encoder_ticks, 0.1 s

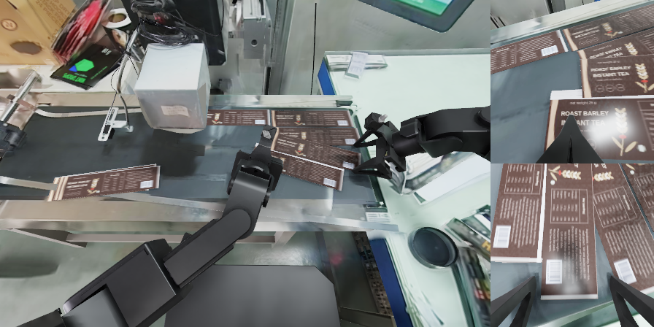R joints -37 56 56 -84 -47 48 33, 509 -255 17, 16 55 -82, 96 -29 -1, 77. L joints 10 -7 -52 100 -2 34 -52, 510 -14 14, 79 -20 -58, -30 -95 -9, 0. Torso joints 124. Base. Camera 219 26 481, 50 0 -86, 1 -100 0
1625,2682,2688,1089,1508,2592,2424,77,2158,1967,1453,3186,2030,2435,1461,0,124,0,0,2048

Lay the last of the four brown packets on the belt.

1626,2682,2688,1089,1508,2593,2424,79,2158,1967,1453,3185,2031,2436,1463,0,124,0,0,2048
